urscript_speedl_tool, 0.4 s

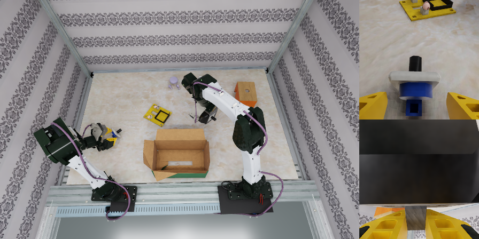R 135 803 531, 35 89 29, -72 5 69, 15. L -364 919 428, 72 45 53, 60 -3 -80, 56. Camera 956, -1 87 49, 100 1 0

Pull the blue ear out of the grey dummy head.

speedl(in_tool([0.000, 0.000, 0.000, 0.00, 0.00, 0.00]), a=5) # right
rq_move(255) # right
speedl(in_tool([0.074, -0.003, -0.033, -0.43, -0.62, -0.33]), a=5) # left
rq_move(115) # left
